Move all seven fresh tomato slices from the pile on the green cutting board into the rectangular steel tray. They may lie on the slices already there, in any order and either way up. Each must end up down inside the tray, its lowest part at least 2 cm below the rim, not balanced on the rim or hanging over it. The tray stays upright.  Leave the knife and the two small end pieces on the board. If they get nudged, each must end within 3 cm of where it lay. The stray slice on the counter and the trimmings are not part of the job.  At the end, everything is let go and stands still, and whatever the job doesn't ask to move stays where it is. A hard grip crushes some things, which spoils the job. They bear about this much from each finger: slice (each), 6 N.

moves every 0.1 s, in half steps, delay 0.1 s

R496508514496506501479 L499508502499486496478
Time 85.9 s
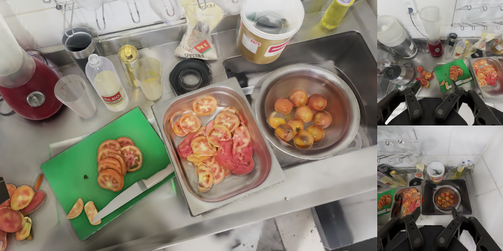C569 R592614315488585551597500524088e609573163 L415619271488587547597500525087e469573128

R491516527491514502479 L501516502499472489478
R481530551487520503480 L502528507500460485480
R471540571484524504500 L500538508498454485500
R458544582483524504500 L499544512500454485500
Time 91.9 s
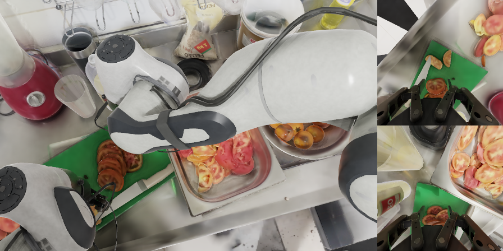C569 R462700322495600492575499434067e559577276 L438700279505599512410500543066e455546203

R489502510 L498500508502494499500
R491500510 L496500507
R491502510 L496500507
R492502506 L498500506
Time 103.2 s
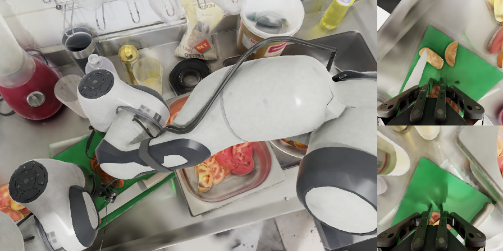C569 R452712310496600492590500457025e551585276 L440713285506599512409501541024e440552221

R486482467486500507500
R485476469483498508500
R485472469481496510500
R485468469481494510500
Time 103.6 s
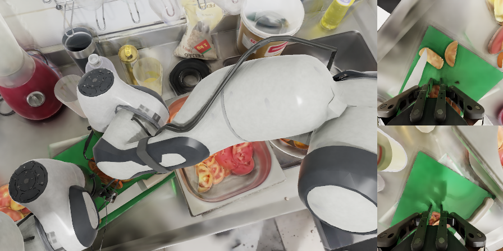C569 R451711308494599486589499455025e552585277 L440713285506599512409501541024e440552221

R485466471481494510500
R485464471483494510500
R485464471481492511500
R485466471481492511500 L500498500
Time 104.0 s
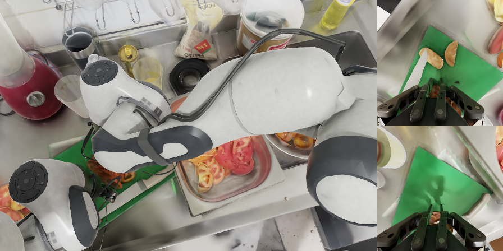C569 R450708307492598481589499455025e554585278 L440713285506599512409501541024e440552221

R485468469481492511500
R483470469481492511500
R481478468481492511500 L500498500501500502494
R480488466478492513500 L500496500502500501494
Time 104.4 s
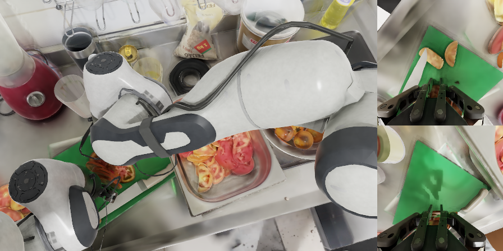C569 R449704304488596473590499456025e556584280 L440713285506599512409501541021e441552221

R480498466478494513500 L500496500502500501488
R478506465478494513500 L498496501504500501494
R476508465478494513500 L499496504504500499495
R476504467481494511500 L498494506
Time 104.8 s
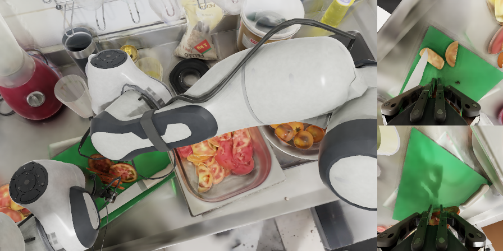C569 R448706300486593466590498457025e557586282 L440713284506599513409500541012e440552220

R476498473484494512500 L502494509
R475492477487494511500 L503496511
R477490478487496511500 L505496514504500499500
R477488478487496511500 L507496514
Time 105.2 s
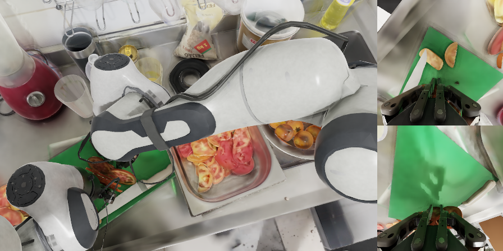C569 R447706297484591462590498457025e557588283 L439712284507599514409500541012e440552220

R478488480487496511500 L507496514
R481490485489496510500 L507496514
R483490487492496508500 L506496516
R484490490492496508500 L508496517
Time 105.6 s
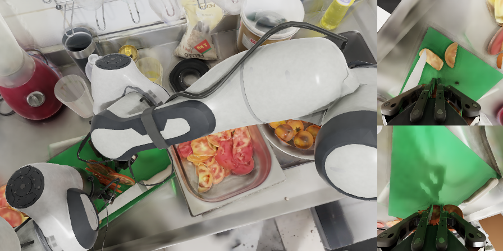C569 R446706296483590460590498457025e557588283 L439712284507599514409500541012e439552220

R485490488492496508500 L507496514
R485490488492494508500 L505496514
R484492490494496507500 L503498511
R487494493497498505500 L502498509
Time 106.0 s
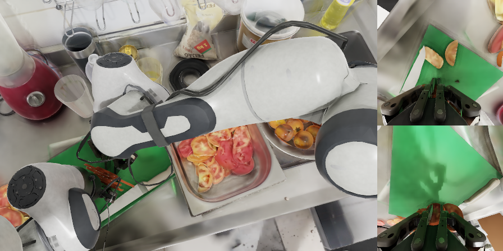C569 R446706296482589458591499459025e557589284 L440712285507599515409500541012e439552220

R487494493 L502498509
R492496492 L504500507
R492496492 L504500507
R494496490 L505500505
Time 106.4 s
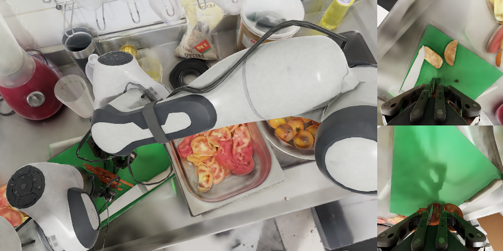C569 R445706296481588457591499459025e558590285 L440712285507599515409500541012e439551220

R491498487 L506498510
R490498483 L507496512
R490498483 L507496512
R490498483 L507496512
R492486490500508500500 L508484518500508500500
R495474495500514500500 L508472525500514500500
R499458502500522500500 L507456535500522500500
R503442505500528500500 L510442542500526500500
R510426509502530499500 L517424548500528500500
R518414509504532499500 L525414548498528499500
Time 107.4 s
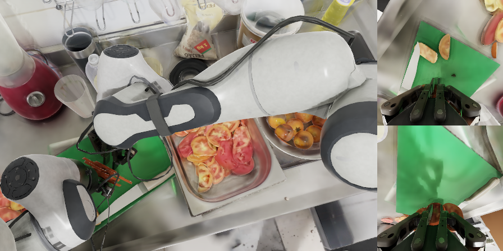C569 R446700301476587457586499449025e562586285 L439706291509598515414500551012e441550216

R532406510505532497500 L536404551498528501500
R542400513505532497500 L548400554498528501500
R558398515505532497500 L564398558499528502500
R570398518503532495500 L577398561499530502500
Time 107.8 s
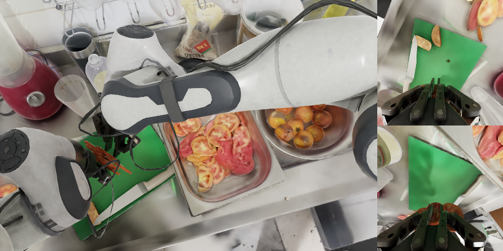C569 R451688308470587461579500438025e569577282 L443694299510598514422499562012e448547210

R586406518503532495500 L596406562498530499500
R599412517503532495500 L610412563498528499500
R602428512503530495500e556400411 L614428556498528499500
R600440505503526495500e546410409 L613442550498526501500
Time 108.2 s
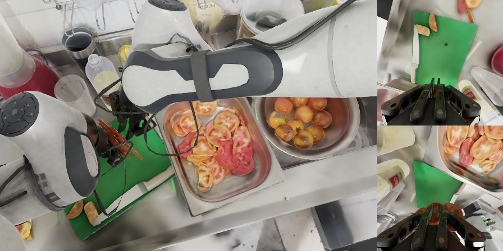C569 R463677315465587465570500429025e577568277 L454684307513598514429499571012e452546207

R585454497505522495500 L601456541496520501500
R584464495506520493500 L600466536495518503500
R585472497505520495500 L604472537496518501500
R581478498505518495500 L602480539496516501500
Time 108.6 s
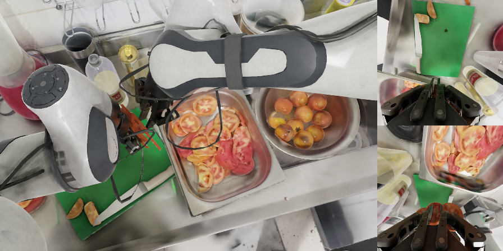C569 R475672318462587468563499422025e583560270 L466678312512598512437498578012e453547208

R589486500505518495500 L609488541497518497500
R591492501505520495500 L616494540497518495500
R585494499505520497500 L610498539498516493500
R587502498505520497500 L613506535500516494500
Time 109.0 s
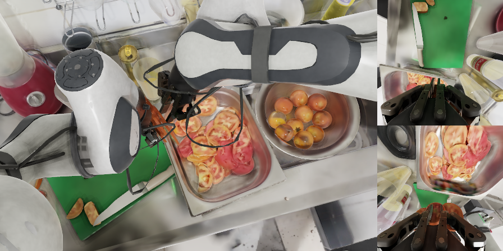C569 R488671321460587471556498417025e587555263 L478677316514598511444499583012e452548212

R589508498507520496500 L615512536500518494500
R583512497507520496500 L611516535501516496500
R583522497508522494500 L613526535502516494500
R585530497507522496500 L615536536502518492500
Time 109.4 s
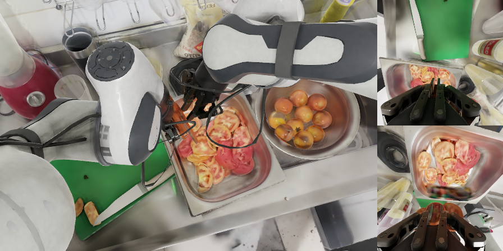C569 R501673323458587474549498413025e590552258 L490679319517598510452500588012e449550219

R569530495507520496500 L599534532502516492500
R567540497507516496500 L598544529504512493500
R565548496507512496500 L598552529504508493500
R547538494505508495500 L580542525503504495500
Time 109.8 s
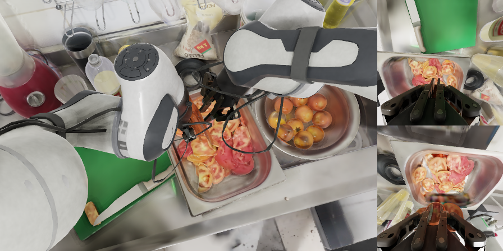C569 R511679324456587478543498410025e591551256 L501686320521597509459501591012e447554227

R542546490505506495500 L575548521
R534550490505504497500 L567554521505500495500
R519540489 L553544520
R514546487 L545548516505498497500
